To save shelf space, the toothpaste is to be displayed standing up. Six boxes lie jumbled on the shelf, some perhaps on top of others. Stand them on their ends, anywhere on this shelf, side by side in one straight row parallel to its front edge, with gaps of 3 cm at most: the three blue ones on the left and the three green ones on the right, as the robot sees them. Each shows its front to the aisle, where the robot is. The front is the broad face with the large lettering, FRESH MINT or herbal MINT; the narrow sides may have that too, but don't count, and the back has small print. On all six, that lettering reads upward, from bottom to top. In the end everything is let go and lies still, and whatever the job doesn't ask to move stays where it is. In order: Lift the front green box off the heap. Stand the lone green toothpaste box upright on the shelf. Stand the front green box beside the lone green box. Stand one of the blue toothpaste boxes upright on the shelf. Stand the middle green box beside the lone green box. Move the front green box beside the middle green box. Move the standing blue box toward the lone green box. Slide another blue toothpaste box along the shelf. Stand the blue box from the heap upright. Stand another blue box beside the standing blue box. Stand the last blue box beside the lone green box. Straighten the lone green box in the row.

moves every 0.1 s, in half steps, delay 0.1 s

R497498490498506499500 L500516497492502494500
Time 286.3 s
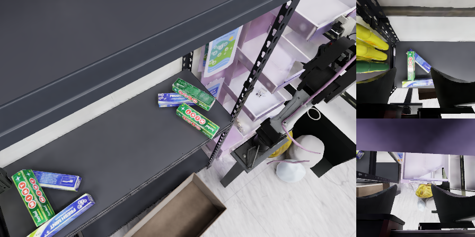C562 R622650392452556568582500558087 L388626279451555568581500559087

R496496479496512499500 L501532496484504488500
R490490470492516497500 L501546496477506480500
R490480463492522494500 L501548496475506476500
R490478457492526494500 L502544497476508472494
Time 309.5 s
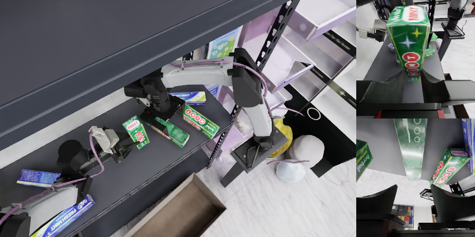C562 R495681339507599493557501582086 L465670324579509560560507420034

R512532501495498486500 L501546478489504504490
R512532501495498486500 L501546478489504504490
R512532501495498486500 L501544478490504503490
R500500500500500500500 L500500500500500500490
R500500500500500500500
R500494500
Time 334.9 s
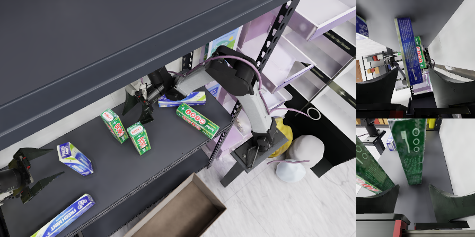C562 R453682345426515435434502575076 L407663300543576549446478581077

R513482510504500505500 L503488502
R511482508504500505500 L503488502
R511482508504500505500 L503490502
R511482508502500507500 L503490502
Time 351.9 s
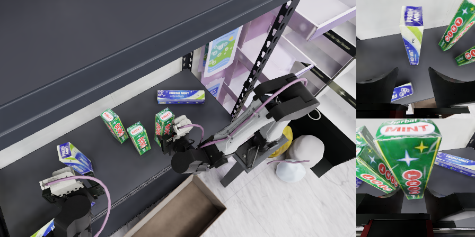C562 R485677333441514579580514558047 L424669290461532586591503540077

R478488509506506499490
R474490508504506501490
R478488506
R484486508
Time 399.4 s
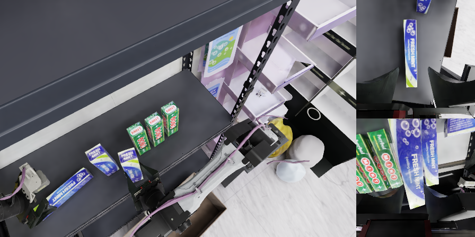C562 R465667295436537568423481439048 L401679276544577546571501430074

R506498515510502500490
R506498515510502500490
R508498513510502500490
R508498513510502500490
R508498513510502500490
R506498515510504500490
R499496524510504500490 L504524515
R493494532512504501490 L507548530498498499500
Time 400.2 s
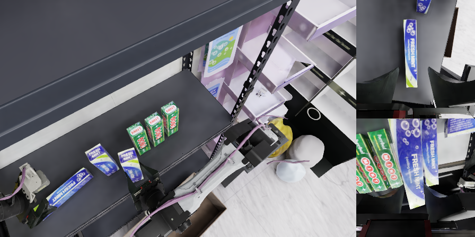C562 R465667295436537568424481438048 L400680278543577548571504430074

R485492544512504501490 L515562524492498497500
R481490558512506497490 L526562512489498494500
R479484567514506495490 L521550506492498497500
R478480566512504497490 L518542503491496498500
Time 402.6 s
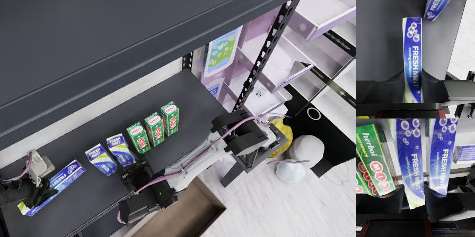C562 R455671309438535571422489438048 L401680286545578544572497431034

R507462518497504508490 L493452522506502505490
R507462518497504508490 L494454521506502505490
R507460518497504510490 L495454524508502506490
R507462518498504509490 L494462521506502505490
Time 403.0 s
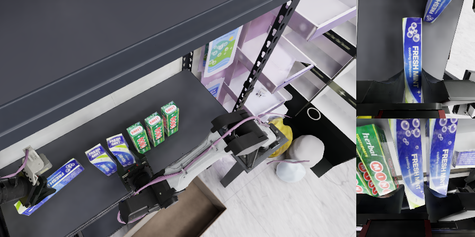C562 R455671309438535571422489438048 L401677286545578544572497431034

R507462518497504508490 L496466519506502505490
R507462518497504508490 L496470519506502505490
R507462518497504508490 L497474518506502505490
R507462518498504509490 L497474518506502505490
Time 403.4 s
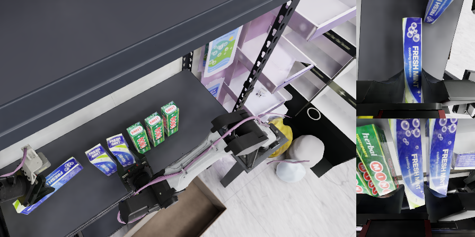C562 R455671309438535571422489438048 L401676286545578544572497431034

R507462518498504509490 L497474518506502505490
R507462518497504508490 L497474518506502505490
R507462518497504508490 L497474518506502505490
R507462518498504509490 L498478513505500504490
R507462518498504509490 L500486507
R507462518498504509490 L500492503
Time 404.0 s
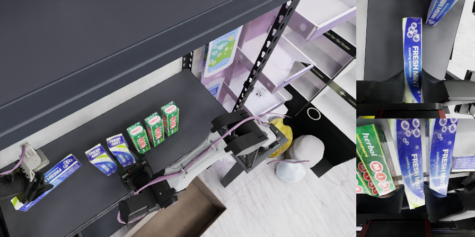C562 R455671309438535571422489438048 L400674288544577545572500430034

R507462518497504508490 L502494501
R507462518497504508490 L500494503
R507462518498504509490 L500494500
R507460518498504509490 L499494502
R507462518497504508490 L499494502
R507462518498504509490 L499494502
R507462518498504509490 L499494502
R507462518497504508490 L499494502
R507462518497504508490 L500494500
R507462518498504509490 L500496500
R507462518498504509490 L500496500
R507462518498504509490 L500496500
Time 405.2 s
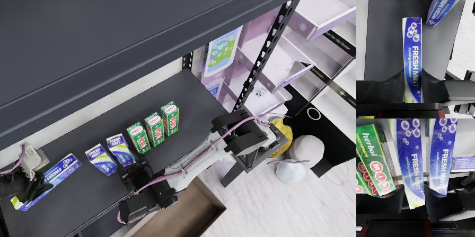C562 R455671309438535571422489438048 L401673288544578545572500431034

R507462518497504508490 L500496500
R507462518497504508490 L502496501
R507462518498504509490
R507462518498504509490
R507462518498504509490
R507462518498504509490
R507462518498504509490
R500500500500500500490 L500500500
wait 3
R502490501499500502490 L503500500495492494490
R502480501499500504490 L506500499488484489490
R502470501497500508490 L508498499483474482490
R503460502496500509490 L511500498478466476490
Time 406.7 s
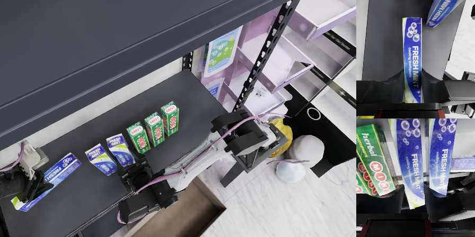C562 R454671309438535570423488438048 L401672289544577546576495435034

R505452504494500511490 L512504497476462472490
R505444504494500511490 L514506498473458470490
R505446506494502511490 L514506498472458467490
R505454506496502509490 L516504499472458467490
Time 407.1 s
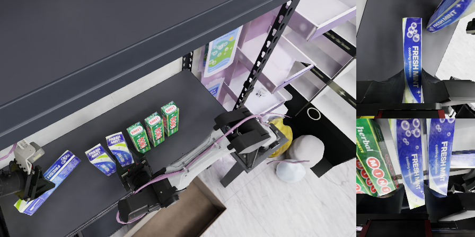C562 R455667309437534570423485438048 L402672288544577546586480453034

R504474511498502506490 L516502502471458466490
R502484514499504504490 L516500502472456464490
R504484515 L516500502472456464490
R504484515 L516500502472456464490
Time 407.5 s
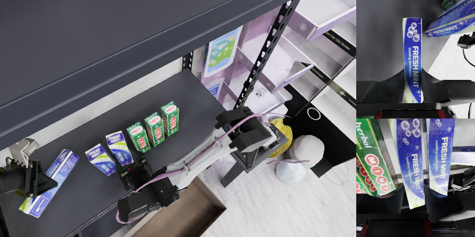C562 R455667309437534570423485438048 L404672288545577545589463475034

R503486512 L515500504472456464490
R503484512 L515498504472456464490
R503484512 L515498504472456464490
R503484512 L514496505473456462490
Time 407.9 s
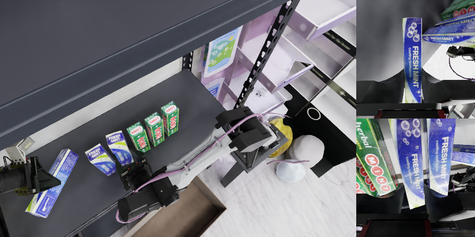C562 R455667309437534570423485438048 L406671288546577544586449499034

R503484512 L511496506473456462490
R503484512 L511496506473456462490
R503484512 L507496508472456464490
R504484511 L505494506472456464490
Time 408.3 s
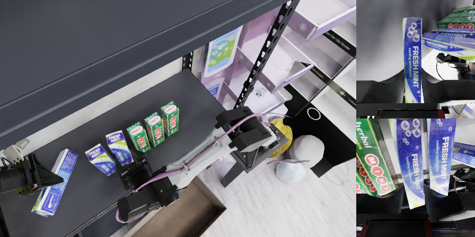C562 R454667310438534570423485439048 L409670289548576544576439522034

R504486508 L504494508470456463490
R505488504 L504494505470454463490
R505490504 L504494508470454463490
R505492504 L505494506470454463490
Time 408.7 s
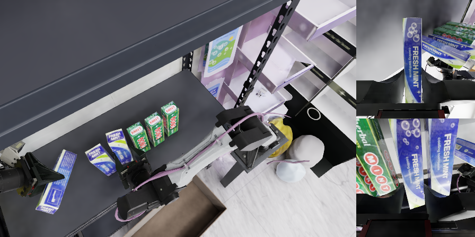C562 R454666310438534570422484439048 L409669290549575544560434545034

R505492504 L505494506470456463490
R505492504 L504496505469456462490
R505492504 L501498506469456462490
R505492504 L501498506469456462490
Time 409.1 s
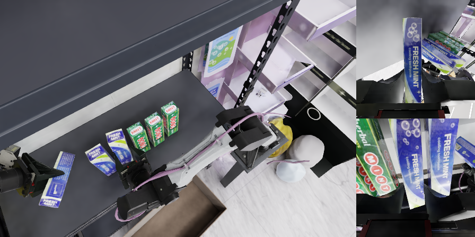C562 R454666310438534570422484439048 L410667291550574545540434564034

R505494504 L504498505469456462490
R505496504 L505498504469458462490
R505496504 L503498502469458462490
R505496504 L502500501469460462490
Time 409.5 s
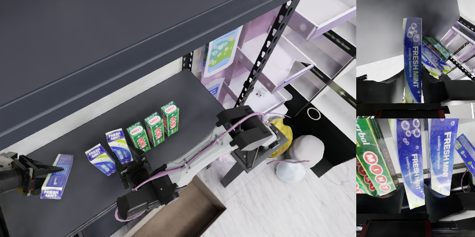C562 R454665310438534570422484439048 L410666293551573546518439577034

R505496504 L503502500469460462490
R503496502 L503502500469460462490
L504504498469460462490
L504506495467462460490
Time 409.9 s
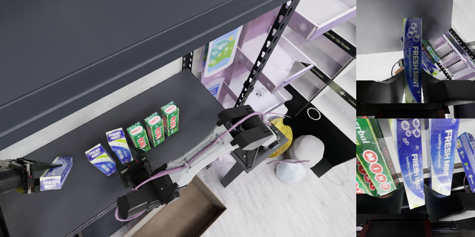C562 R455665310438534571422484439048 L410664295551572547496448585034

L505506494468462459490
L505506494470464460490
L507508490470464460490
L507508490470464463490
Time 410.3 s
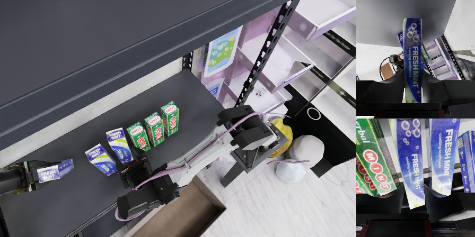C562 R455665311438534571422484439048 L410663295554570546476460588034

L508508489472464464490
L510506487475464464490
L518510489478466466490
L526516489478466466490
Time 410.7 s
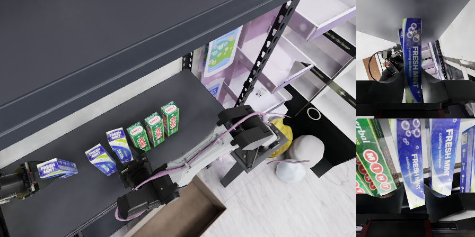C562 R455665311438533571422484439048 L412665295555569547457475587034

L543518490483474470490
L552516491486482475490
L556512492490490477490
L549512492492494481490
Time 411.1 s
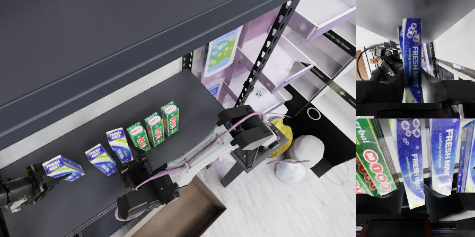C562 R455665311438533571422484439048 L417667295555567549447483583034

L540516490492494484490
L536516489492496487490
L528516489494498488490
L521514488496498489490
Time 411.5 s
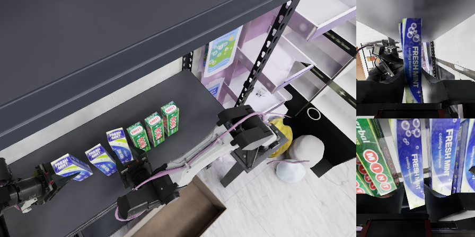C562 R455665311438533571422484439048 L422668296556566550445485582034

L517518488493498490490
L518522486493500490490
L520526487492500491490
L517526488492500491490
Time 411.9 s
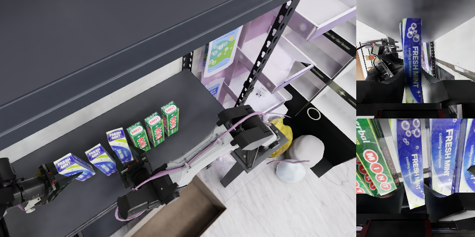C562 R455665311438533571422484439048 L423669296557566549444487582034

L515522486492500491490
L510522487493500492490
L510522487493500492490
L508522486493500492490
